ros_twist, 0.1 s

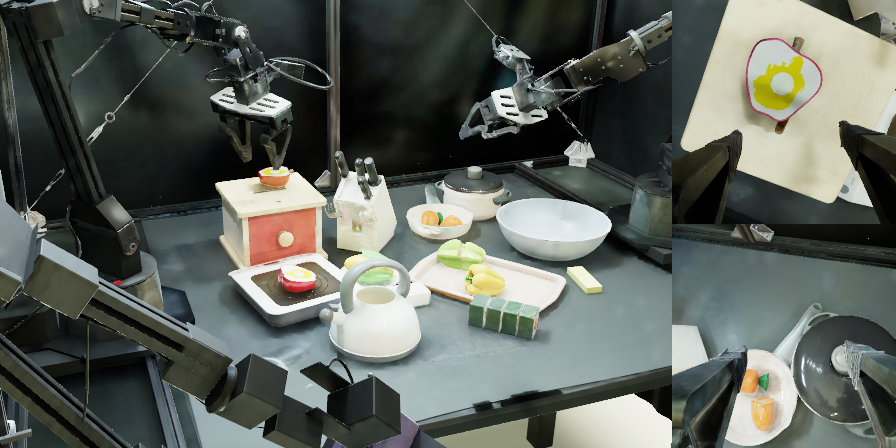R 214 -200 167, 70 44 -57, 38 -90 -23, 60. L 200 203 168, 14 -25 -96, -88 -48 -1, 60. Camera -1009 497 580, 87 -30 -39, -33 -94 0

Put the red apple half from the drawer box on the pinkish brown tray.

right_twist: {linear: {x: -0.002, y: 0.000, z: -0.003}, angular: {x: 0.00, y: 0.00, z: -0.04}}
right_gripper: {position: 0.060}
left_twist: {linear: {x: 0.014, y: -0.005, z: -0.110}, angular: {x: -0.04, y: -0.03, z: 0.00}}
left_gripper: {position: 0.060}
